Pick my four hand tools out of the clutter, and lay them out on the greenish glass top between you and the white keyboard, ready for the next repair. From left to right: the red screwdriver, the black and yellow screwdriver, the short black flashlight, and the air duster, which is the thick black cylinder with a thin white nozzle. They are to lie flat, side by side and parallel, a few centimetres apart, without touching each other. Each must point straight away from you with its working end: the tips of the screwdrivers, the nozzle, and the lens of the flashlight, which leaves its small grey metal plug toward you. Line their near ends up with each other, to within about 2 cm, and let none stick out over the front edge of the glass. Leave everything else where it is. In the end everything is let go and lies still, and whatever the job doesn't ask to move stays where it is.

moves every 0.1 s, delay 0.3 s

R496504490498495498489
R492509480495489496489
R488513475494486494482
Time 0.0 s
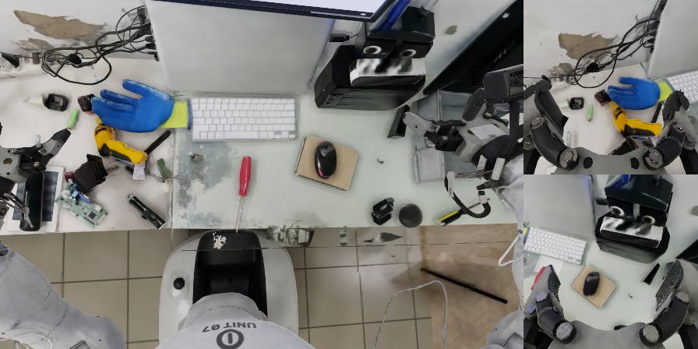C581 R584607294475557579596502528120e630613186 L412633292524524594597498476121e428662175

R487514474495485493488e501498491
R483515476495484492482e503492490
R483517478495484491488
R481517481496484491482
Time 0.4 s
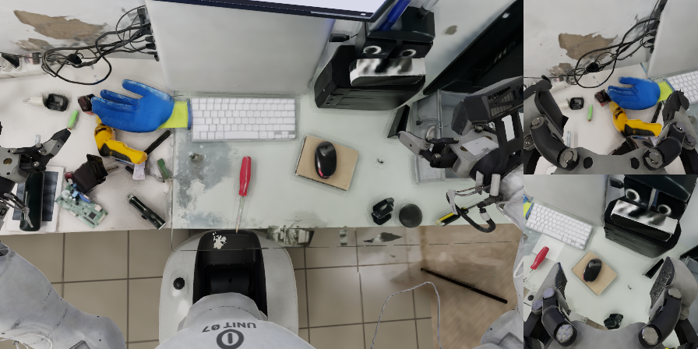C581 R581610286468563570590498543103e630615185 L412633292524524594597498476121e428662175

R479517484496484491488e505480495
R476520487497483491482e506469495
R475522489497483491488
R475523489497483491482
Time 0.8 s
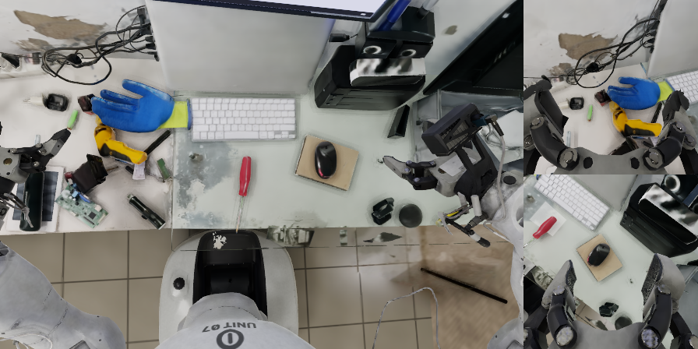C581 R573616278461571558577490563082e631611183 L412633292524524594597498476121e428662175

R476523491498484491488
R476524491498484491492
R477526491498483491500
R477527492498482491500
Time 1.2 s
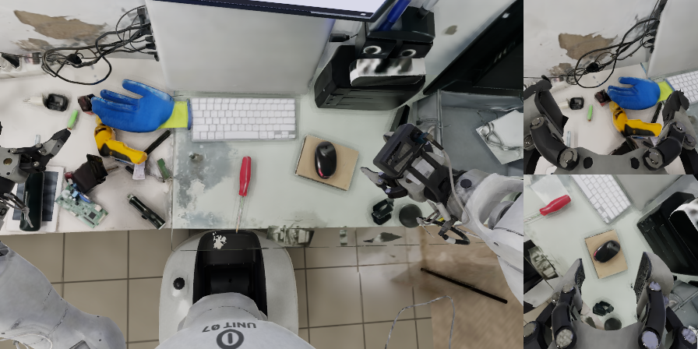C581 R563624274457577547557483580061e632596182 L412633292524524594597498476121e428662175

R476528492498482491500
R476527494498482492500
R476527495498482492500
R476527497498483492500
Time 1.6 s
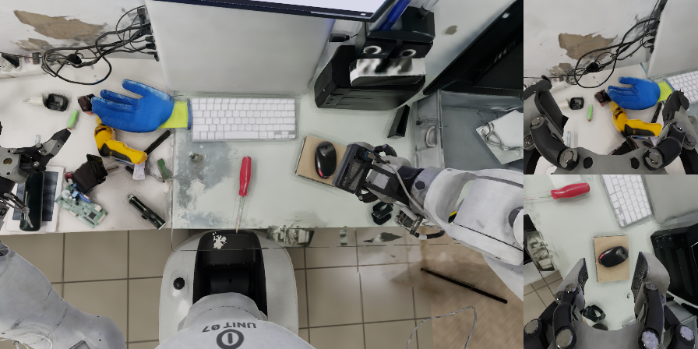C581 R553633270455582535533479592056e629577187 L412633292524524594597498476121e428662175

R475526497498482492500
R474526498499482492500
R474525498499482493500
R474524498499482493500
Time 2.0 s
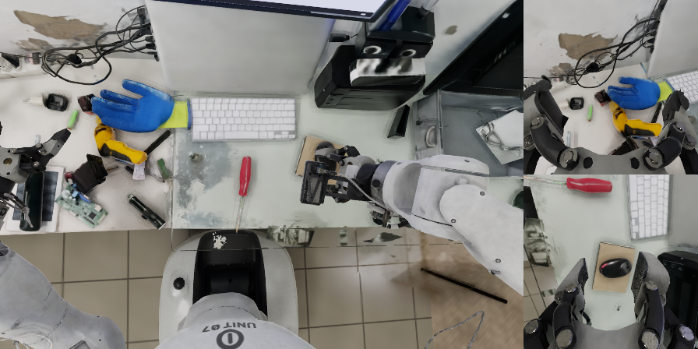C581 R543643269457587523507478597056e622565199 L412633292524524594597498476121e428662175

R474523499499482493500
R474522499500481493500
R474521500500482493500
R474519500500482493500
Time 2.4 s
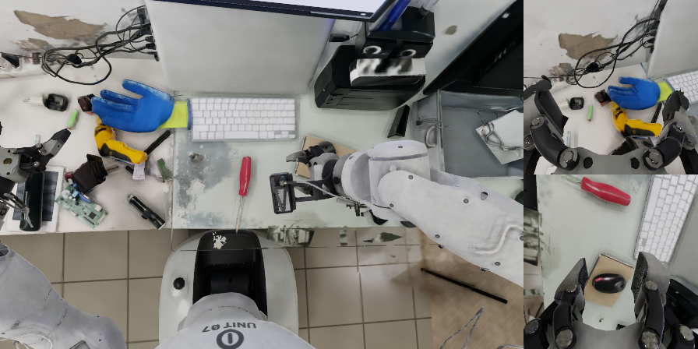C581 R533652268462592513480478595056e611561214 L412633292524524594597498476121e428662175

R475518500500482493500
R476516499501482493500
R477515499501482494500
R479513499501481494500
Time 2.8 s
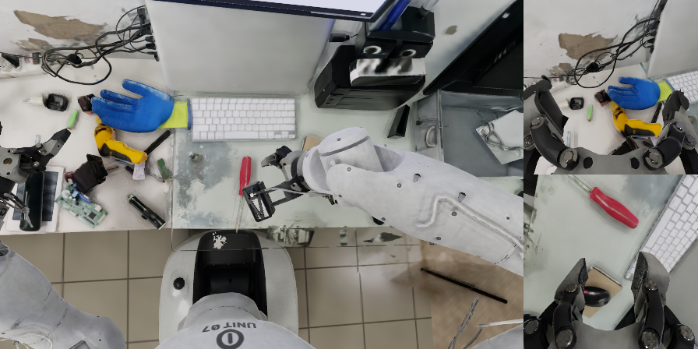C581 R523660268469595504453481586056e599561226 L412633292524524594597498476121e428662175

R481512500501482494500e465497515
R482511499501482495500e465494512
R488510501502482493500
R491509502502482494500
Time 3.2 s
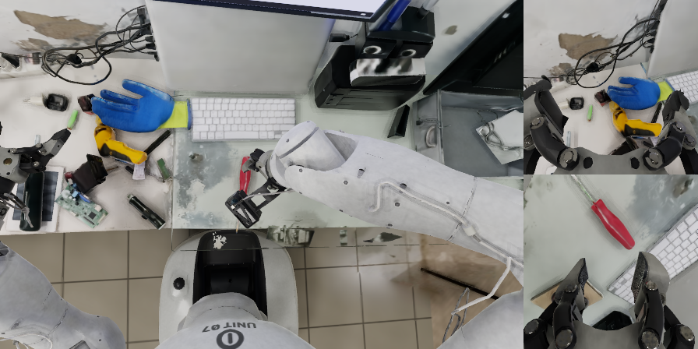C581 R514665268478597499431485571056e587563234 L412633292524524594597498476121e428662175

R491509500501483495500
R493509500501483495500e470493503
R494509500502483495500e466487499
R501504503503490495500
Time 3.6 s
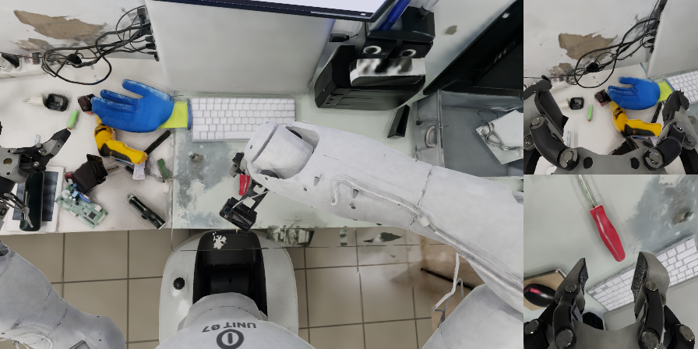C581 R510669268487599497414490550056e576562238 L412633292524524594597498476121e428662175

R501504503502492496500
R501505503502488496500e478491496
R500506501501488497500e473489495
R503504503502489495500
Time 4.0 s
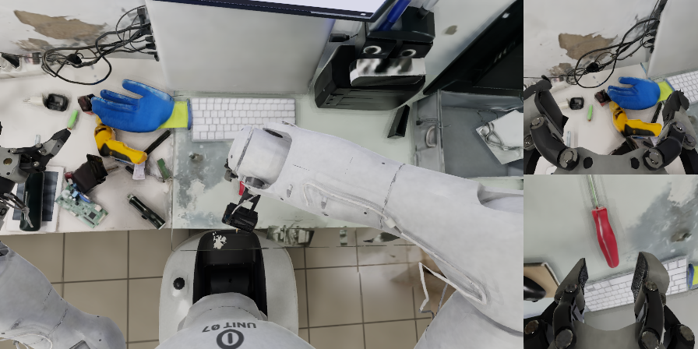C581 R508672268493600497405495532056e566560238 L412633292524524594597498476121e428662175

R504505504503488495500
R501503502502492498500
Re490494496
Re491494496
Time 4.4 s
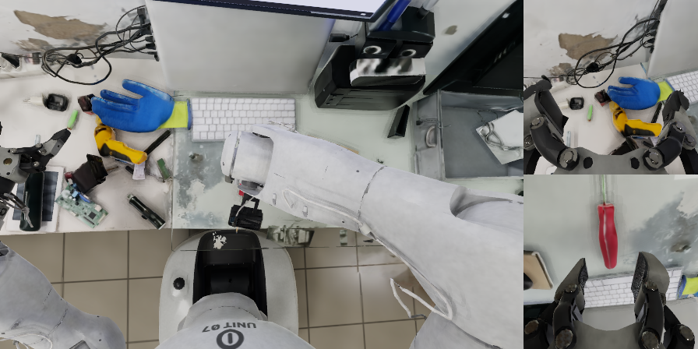C581 R508674268499600499401499516056e559557237 L412633292524524594597498476121e428662175

hold
hold
hold
hold
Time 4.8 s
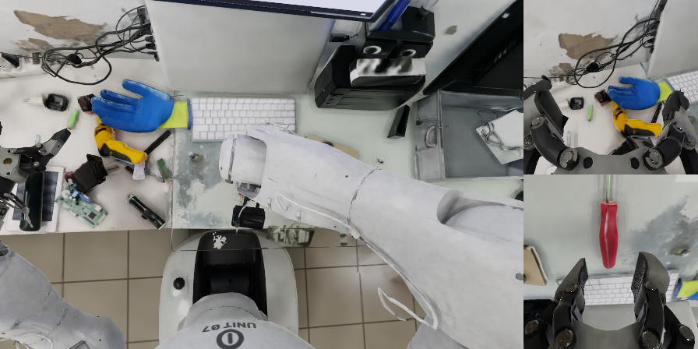C581 R509674269500600500401500511056e556556236 L412633292524524594597498476121e428662175

R500505500
R501510500
R502520499500500500495
R502527499500500500495e489514507
R502528499499500499495e488514507
R503524500
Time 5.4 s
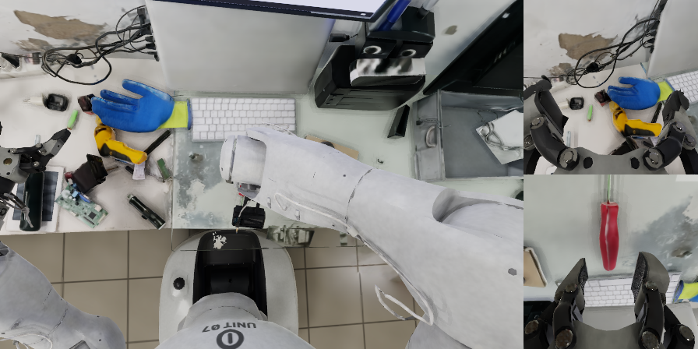C581 R509677269500600500401500511055e555558237 L412633292524524594597498476121e428662175

R501516500
R501510499
R500505501500500500460
R500502501500500500460
